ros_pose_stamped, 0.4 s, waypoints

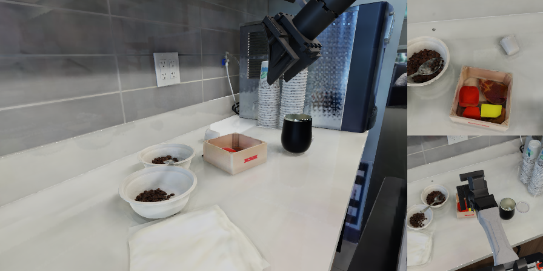R 333 -2 239, 75 0 -66, -1 -100 0, 73. Camera 103 481 280, 66 -68 -31, -72 -69 -4
pose: {position: {x: 0.3328, y: -0.0023, z: 0.2386}, orientation: {x: -0.912, y: 0.004, z: -0.410, w: 0.000}}
gripper: {position: 0.0729}

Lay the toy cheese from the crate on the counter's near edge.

pose: {position: {x: 0.3618, y: -0.0044, z: 0.2286}, orientation: {x: -0.924, y: -0.060, z: -0.377, w: -0.019}}
gripper: {position: 0.0648}
